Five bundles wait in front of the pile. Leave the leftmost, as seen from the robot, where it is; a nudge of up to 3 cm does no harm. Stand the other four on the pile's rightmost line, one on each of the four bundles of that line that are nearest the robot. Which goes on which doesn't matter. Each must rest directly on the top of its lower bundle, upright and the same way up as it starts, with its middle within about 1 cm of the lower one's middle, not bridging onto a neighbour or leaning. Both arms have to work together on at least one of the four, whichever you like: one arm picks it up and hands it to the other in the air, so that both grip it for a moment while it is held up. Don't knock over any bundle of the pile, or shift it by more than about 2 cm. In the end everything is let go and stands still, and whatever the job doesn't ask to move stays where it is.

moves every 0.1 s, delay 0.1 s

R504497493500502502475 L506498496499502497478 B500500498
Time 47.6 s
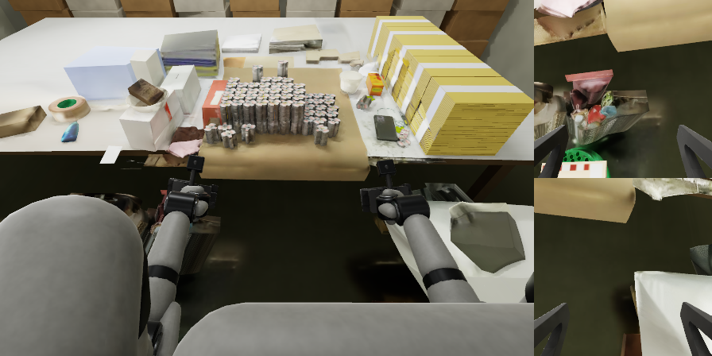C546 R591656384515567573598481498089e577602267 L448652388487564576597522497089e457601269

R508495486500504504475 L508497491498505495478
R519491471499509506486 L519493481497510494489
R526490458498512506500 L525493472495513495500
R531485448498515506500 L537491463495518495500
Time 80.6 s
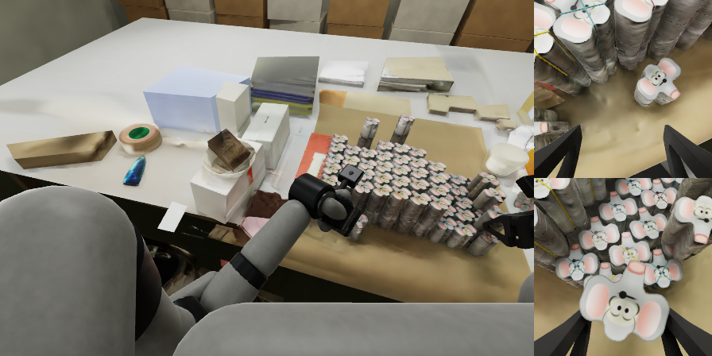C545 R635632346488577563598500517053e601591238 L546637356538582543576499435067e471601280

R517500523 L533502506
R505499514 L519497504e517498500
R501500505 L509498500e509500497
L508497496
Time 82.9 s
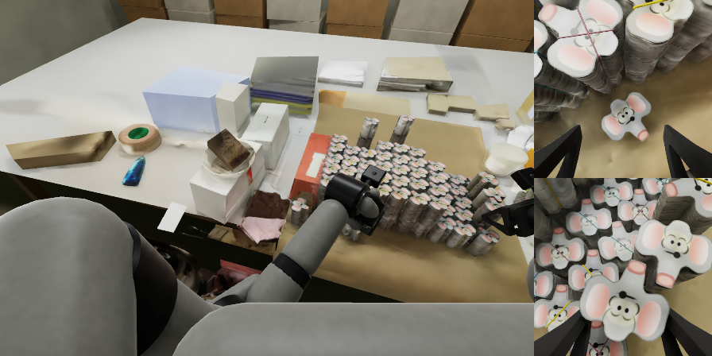C545 R642638355483577562596500527053e607586249 L557641357536583543577499436067e486600280

L510526510501502500500
L508522509e513498499
L505515508e513499497
R500500500500500500517 L505505504500501499467
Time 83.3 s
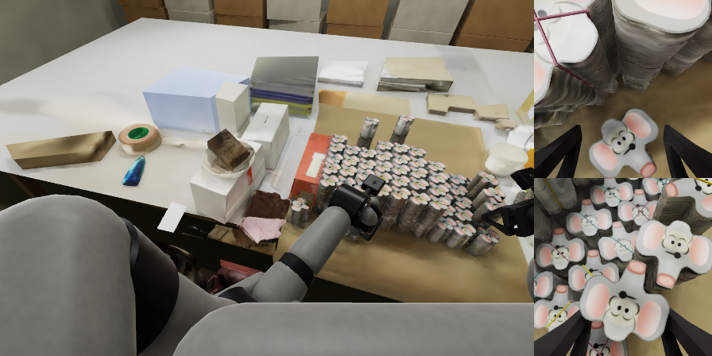C545 R641638356483576562596500527053e607586249 L560650360536583543576501435067e488599282

R500500500500500500517 L503502501500501500467
R500500500500500500514 L500501500500501500480
L500501501500501500487
L500501501500501500487
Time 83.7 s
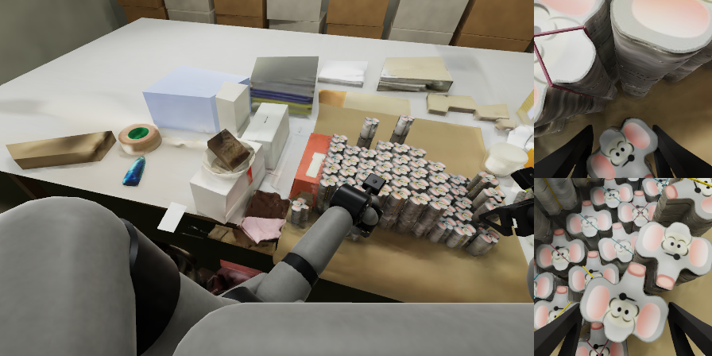C545 R641638356483576562596500527068e607586249 L561650361537583542576500435048e489599282

L500501500500500500487
hold
R501495496 L502493496500501500490
R502489492 L504486492500502500490
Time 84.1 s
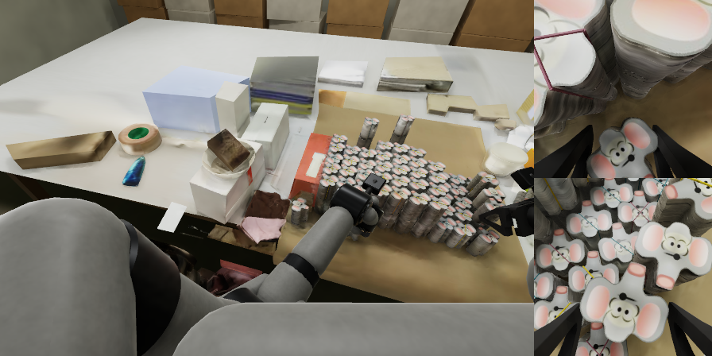C545 R641638356483576562596500527068e607586249 L561650361537583542575500434048e490599281

R504481486 L509473485500508500490
R504478482 L513464481501513500490
R500492482503499502500 L514463479501516501490
R496506485507498503500 L512464481501516501490
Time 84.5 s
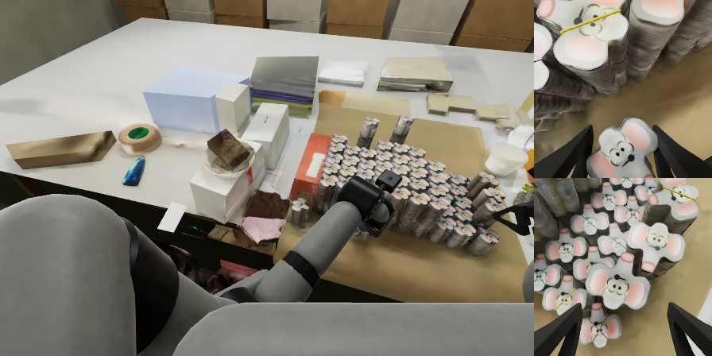C545 R644630351484575564596498526068e606586244 L566640354543582537567499425048e488598282

R487519481513496506500 L508474486501512501490
R482524477517496508500 L505482492501509501490
R470520471519497509500 L501494495500505501490
R454514470520496510500 L500497498
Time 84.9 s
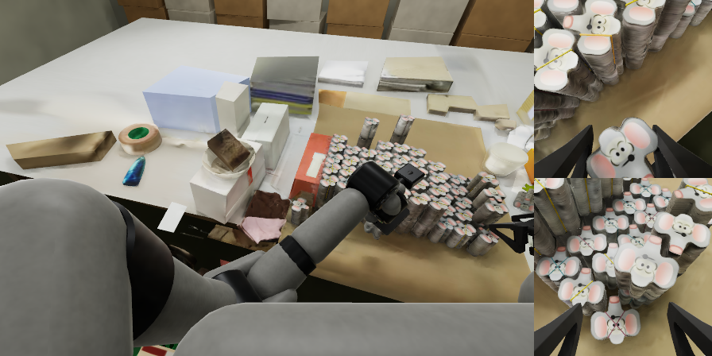C545 R638635345476560576595498532068e598592235 L570630349547582531554500416048e484596287

R440504475520494510500
R436500480518494509500
R431497489517494509500
R430499493515494509500e456514485
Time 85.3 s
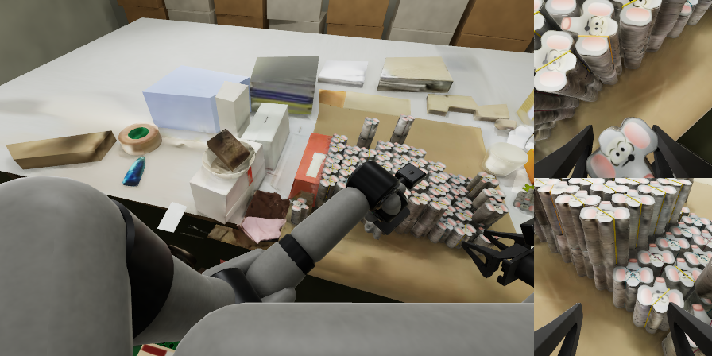C545 R616636338463534587592498540068e582600223 L570630349548582531554500416048e484595288

R432498496514495509500e456513490
R433497497513495508500
R439498494510496506500
R448499492507498504500
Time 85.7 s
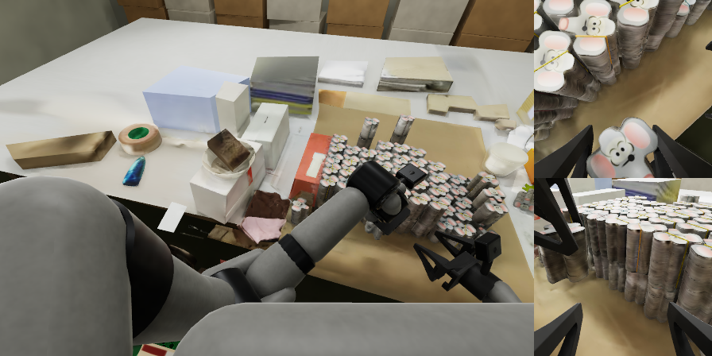C545 R587635337453512588588500547068e567604219 L570630349548582530553500415048e484595288

R463499492504500502500
R473500493 Le496497505
R489499495e487500495 Le496497505
R496500497e491500499 L499500502
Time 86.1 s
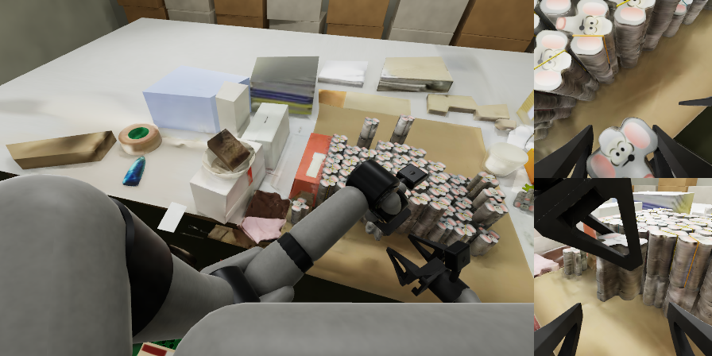C545 R574635335452506588588499548068e560604215 L570630348548583529553499415048e483595288

L499501501
hold
hold
hold
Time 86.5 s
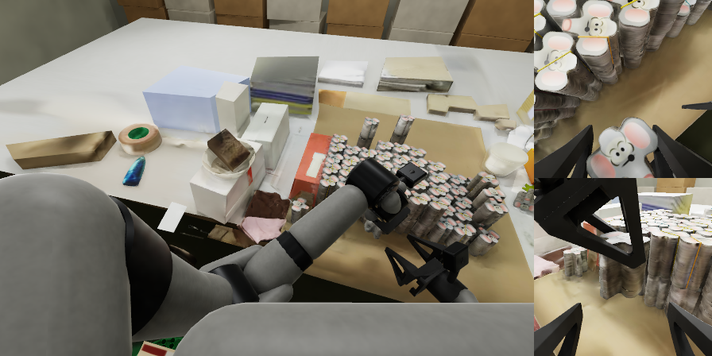C545 R573635335453505588588499547068e558604215 L569629349548583530553500415048e483595289

hold
hold
hold
hold
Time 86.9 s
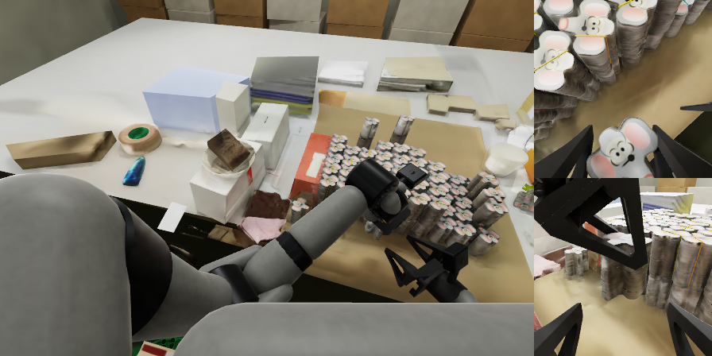C545 R573635335452505588588500548068e558604215 L569630348548583530553500415048e483595289

hold
R495500509
R490501519
R483500533
R481499542501502501500
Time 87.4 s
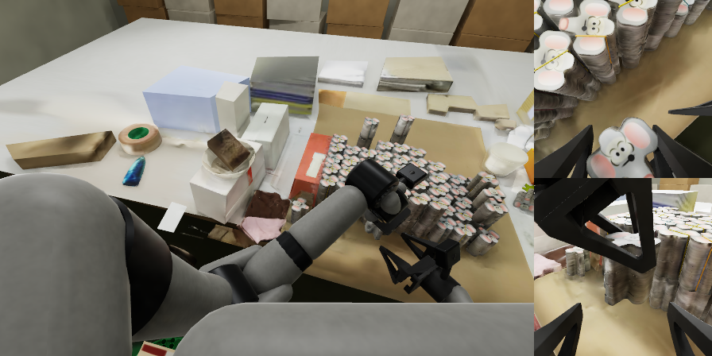C545 R570635338452507587587499549068e558605217 L569630348548583530553500415048e483595289

R485499535
R491499525
R498500513500501500466
R498500506500500501466
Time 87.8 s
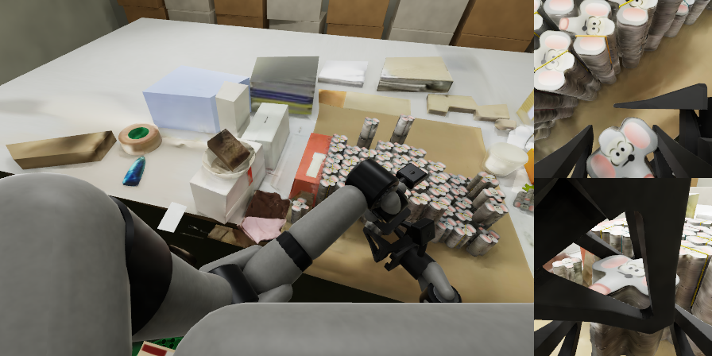C545 R564635349453506588588499548061e558608225 L569630348548583530553500415048e483595289

R501500503500500501479
R501500502500501501484
R501500502499501500484
R500500502500500500484
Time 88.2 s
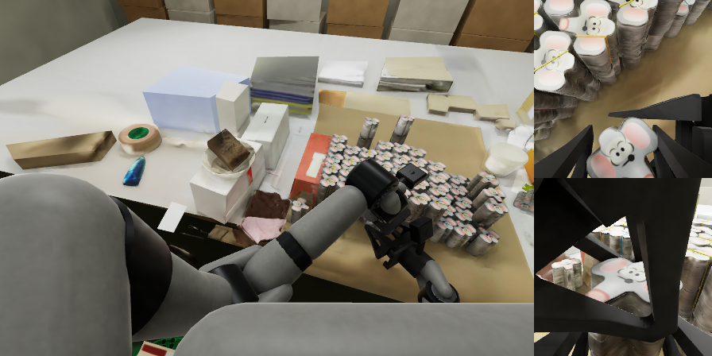C545 R564635350452506588588499548050e558608226 L569630349548582530553500415048e483595289

R501501502
hold
hold
hold
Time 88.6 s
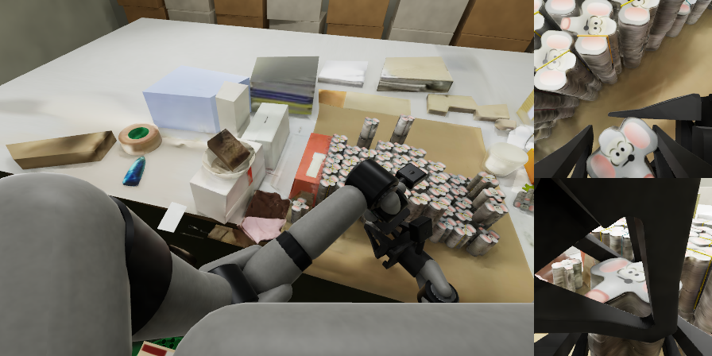C545 R564635350452506588588499548050e558608226 L569630349548583531553500415048e483595289

L500500499499500500516
L500500499499500500516
L501500500500500500513
R500498501
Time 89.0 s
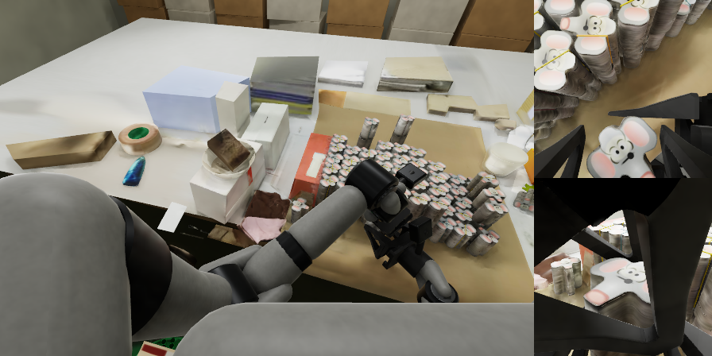C545 R564636350452506588588500548050e558609226 L569630349548583530553500415061e483595289

R500498500
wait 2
L496494497
L491488494500500499500
R509501501 L481478487501500497500
R519502503500501500490 L471476482502500496500
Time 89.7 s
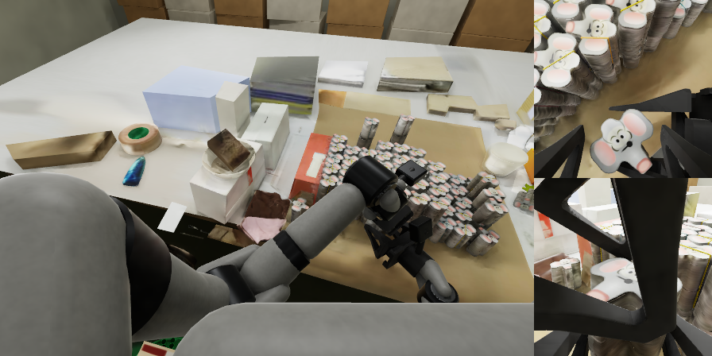C545 R564636351453506588588500548050e558609226 L568625347549581531553500415062e480595288

R538506498500503500490 L465480478503499495500
R550507491500504500490 L464486477504499495500
R560506482500506500490 L471494481503500496500e464506483
R563502478500507500490 L479498487502500497500e471501489
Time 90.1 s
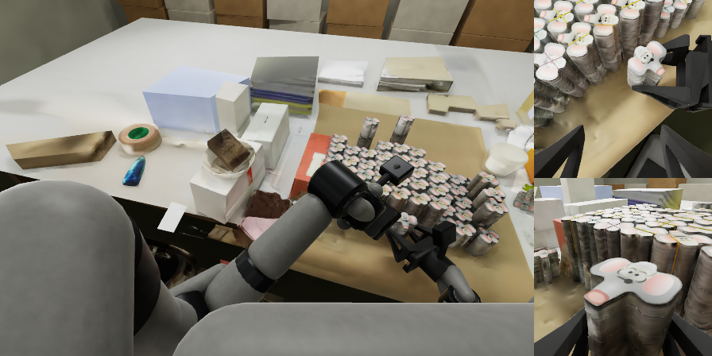C545 R580639348457506590590500543050e562608228 L556616339556575535553500415062e469600281

R566496483500508500490 L489499496
R567492489500507500490 L495498501
R567485496501506500490
R568482498501507500490 L500498501
